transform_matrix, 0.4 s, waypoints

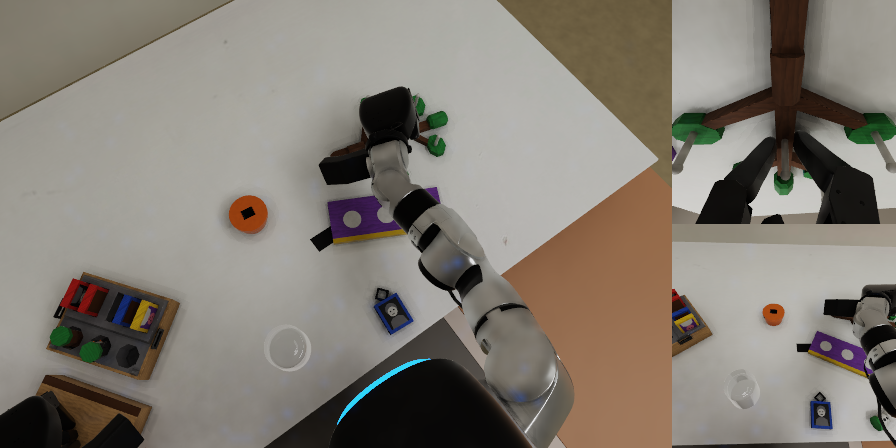R 424 -297 10, -8 -42 -90, 98 -20 1, 15, tips -4 87 144, 2 120 142, -47 55 75. L 262 389 57, -14 18 -97, 98 -11 -16, 18, tips 11 88 133, 12 125 132, 55 59 66. Camera 116 21 765, 28 -17 -95, -54 -84 -1
right matrix: 0.186 0.979 -0.077 0.424 0.884 -0.201 -0.423 -0.297 -0.429 0.011 -0.903 0.010; gripper: 0.015; thumb: -0.004 0.087 0.144; index: 0.002 0.120 0.142; middle: -0.047 0.055 0.075
left matrix: 0.133 0.981 -0.143 0.262 0.979 -0.107 0.176 0.389 0.157 -0.163 -0.974 0.057; gripper: 0.018; thumb: 0.011 0.088 0.133; index: 0.012 0.125 0.132; middle: 0.055 0.059 0.066

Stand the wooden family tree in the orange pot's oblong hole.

right matrix: 0.187 0.979 -0.077 0.426 0.884 -0.202 -0.422 -0.297 -0.429 0.011 -0.903 0.011; gripper: 0.036; thumb: -0.004 0.081 0.145; index: 0.002 0.123 0.143
left matrix: 0.132 0.981 -0.143 0.262 0.979 -0.106 0.175 0.389 0.157 -0.163 -0.974 0.057; gripper: 0.007
